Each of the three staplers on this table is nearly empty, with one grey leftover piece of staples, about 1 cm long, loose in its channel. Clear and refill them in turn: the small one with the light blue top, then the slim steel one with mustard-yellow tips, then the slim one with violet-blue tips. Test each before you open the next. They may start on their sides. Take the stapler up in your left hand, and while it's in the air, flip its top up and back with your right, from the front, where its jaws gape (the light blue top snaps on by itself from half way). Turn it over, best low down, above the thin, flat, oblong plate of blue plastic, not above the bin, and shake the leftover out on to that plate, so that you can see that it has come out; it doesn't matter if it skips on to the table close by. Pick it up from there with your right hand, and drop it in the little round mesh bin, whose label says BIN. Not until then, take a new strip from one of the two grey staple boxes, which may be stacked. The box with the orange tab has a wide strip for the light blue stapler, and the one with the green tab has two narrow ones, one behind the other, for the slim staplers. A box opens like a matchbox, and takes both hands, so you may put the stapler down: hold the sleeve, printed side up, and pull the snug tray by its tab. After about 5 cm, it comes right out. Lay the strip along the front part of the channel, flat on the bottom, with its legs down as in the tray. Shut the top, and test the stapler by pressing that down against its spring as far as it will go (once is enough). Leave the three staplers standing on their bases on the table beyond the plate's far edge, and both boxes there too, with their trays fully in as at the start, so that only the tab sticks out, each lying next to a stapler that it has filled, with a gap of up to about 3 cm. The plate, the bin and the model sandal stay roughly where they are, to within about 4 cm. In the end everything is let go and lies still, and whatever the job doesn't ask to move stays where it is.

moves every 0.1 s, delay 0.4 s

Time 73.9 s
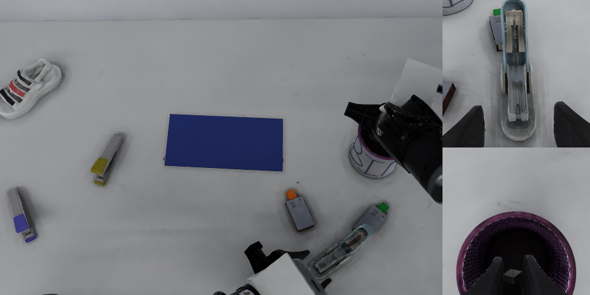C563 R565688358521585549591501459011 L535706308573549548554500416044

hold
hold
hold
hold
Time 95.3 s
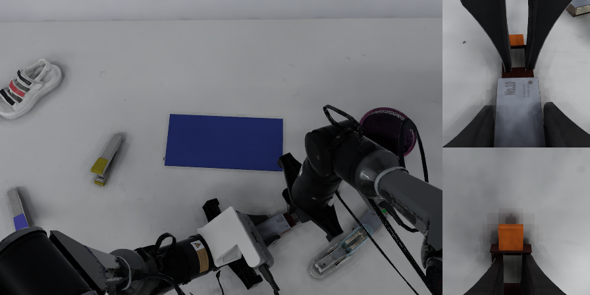C563 R531714331489599494547500412010 L520714326579546541546500411030

R508485471501497499500
R508490468500496499500
R508493465500496498500
R508495465500495498500
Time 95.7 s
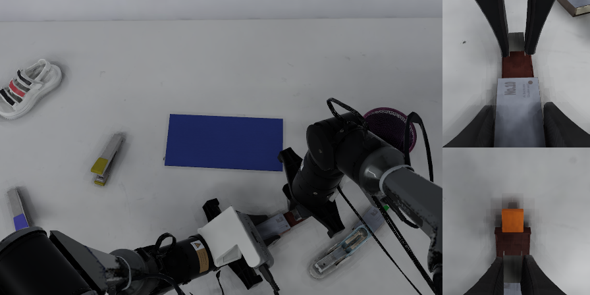C563 R530709330489599495547501412010 L520714326579546541546500411030

R508495466500495498500
R505498478500496498500
R505500482500497498500
R506501483500497498500
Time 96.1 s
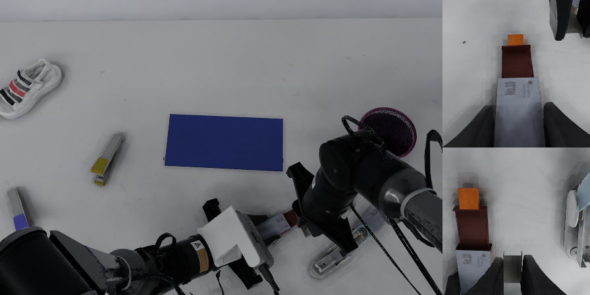C563 R533705321489599494548501412010 L520714326579546541546500411030

R507501482500497498500
R506502484500497498500
R505502486500497498500
R504503489500497498500
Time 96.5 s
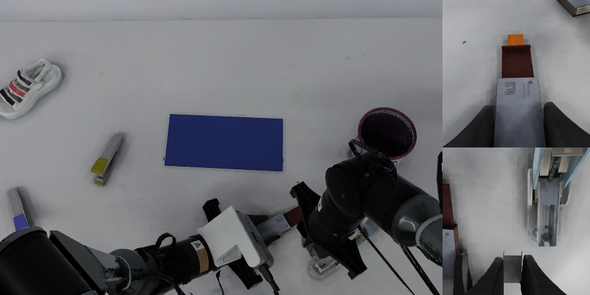C563 R534703313489599494551501414010 L520714326579546541546500411030

R504506494500498498500
R505510497
R505512500
R504511500
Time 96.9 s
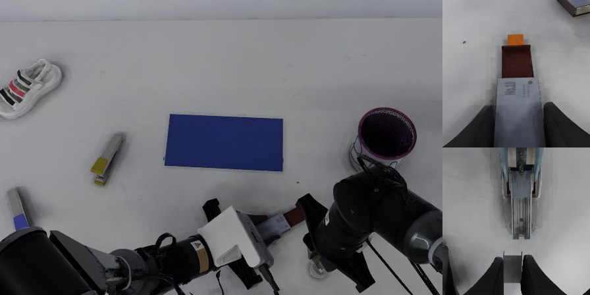C563 R536702309489599495552501415010 L520714326579546541546500411030

R504509500500497498500
R504508499499497498500
R504508499499498498500
R504508499499498498500
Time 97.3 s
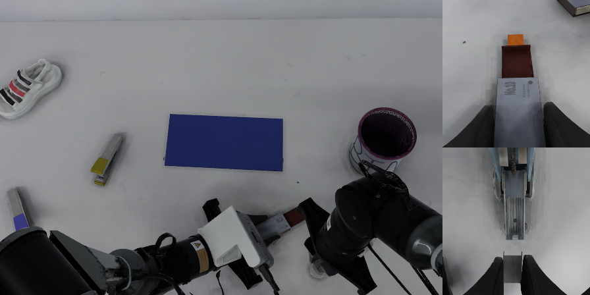C563 R536703308489599495552502415010 L520714326579546541546500411030

R503508499499498498500
R503506499
R502504499
R501502499
